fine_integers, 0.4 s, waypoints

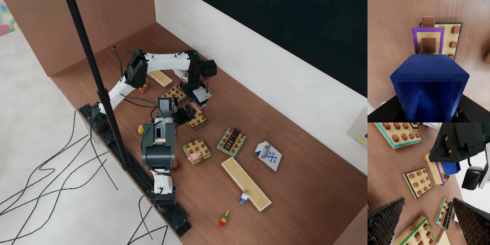R 317 -7 112, 78 13 -61, 60 -44 67, 91. L 426 63 95, 1 0 -100, -99 11 -1, 31. Camera -168 -549 1070, 38 44 -81, 76 -65 0
31725,-659,11176,21110,14048,11356,9120,42650,6267,9452,-20991,23333,-144,3148

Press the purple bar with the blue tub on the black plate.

31104,-742,10379,20766,14282,11117,9120,42833,4974,8758,-21092,23208,-203,0
